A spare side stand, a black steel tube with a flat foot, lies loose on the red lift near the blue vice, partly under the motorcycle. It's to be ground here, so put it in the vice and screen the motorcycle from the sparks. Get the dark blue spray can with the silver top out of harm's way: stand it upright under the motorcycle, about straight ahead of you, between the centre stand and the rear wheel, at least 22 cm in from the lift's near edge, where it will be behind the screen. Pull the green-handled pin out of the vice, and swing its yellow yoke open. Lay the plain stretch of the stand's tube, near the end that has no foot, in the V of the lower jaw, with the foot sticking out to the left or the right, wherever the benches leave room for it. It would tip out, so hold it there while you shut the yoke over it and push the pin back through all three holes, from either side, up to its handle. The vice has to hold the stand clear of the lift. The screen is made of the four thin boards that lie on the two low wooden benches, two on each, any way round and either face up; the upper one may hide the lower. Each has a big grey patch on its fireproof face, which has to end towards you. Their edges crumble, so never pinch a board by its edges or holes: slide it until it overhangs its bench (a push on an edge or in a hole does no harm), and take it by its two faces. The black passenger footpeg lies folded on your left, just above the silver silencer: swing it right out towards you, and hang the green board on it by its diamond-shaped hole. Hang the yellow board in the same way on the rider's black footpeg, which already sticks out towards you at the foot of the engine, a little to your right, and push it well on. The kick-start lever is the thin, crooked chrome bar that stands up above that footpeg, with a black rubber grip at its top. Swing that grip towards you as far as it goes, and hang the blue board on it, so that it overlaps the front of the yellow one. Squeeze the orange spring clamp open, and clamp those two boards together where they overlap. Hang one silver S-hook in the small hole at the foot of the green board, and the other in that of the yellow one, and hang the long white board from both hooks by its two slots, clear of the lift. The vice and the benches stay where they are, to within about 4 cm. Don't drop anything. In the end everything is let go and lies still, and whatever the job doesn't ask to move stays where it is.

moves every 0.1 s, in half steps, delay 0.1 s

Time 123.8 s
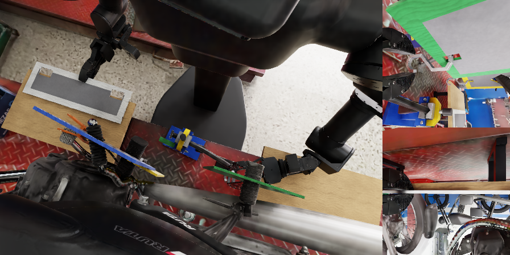C580 R399700323453500412500400500005e446615374 L529693238403519485488515598033e610623292

R493432532502512486496 L505504497501520493490
R479418539503524474496 L505504496501518493490
R471398556506538462496 L502502499501510497517
R462394565511548453496 L498498496500504500517
R460384564512550450496 L521494501500502500515
